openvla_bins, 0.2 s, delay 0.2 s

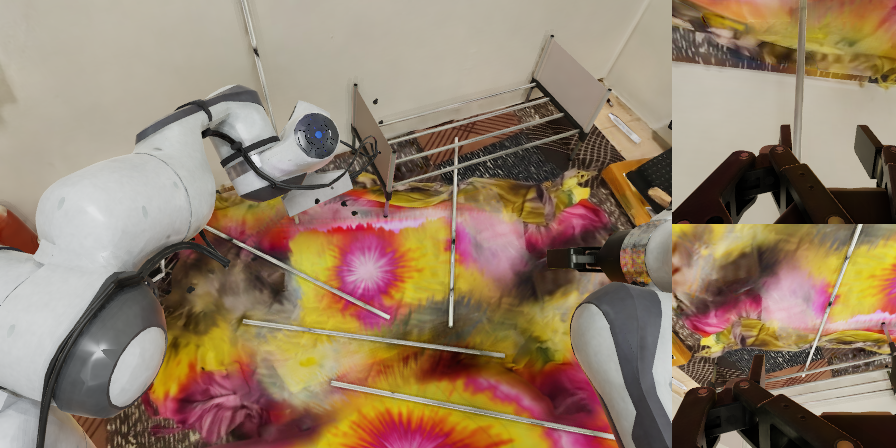R 373 55 714, 2 8 100, -100 -2 3, 88. L -113 -129 1017, -24 0 97, -89 41 -22, 49. Camera 1009, -1 -55 -84

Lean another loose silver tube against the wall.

128 128 128 128 128 128 255 126 145 133 108 133 110 111
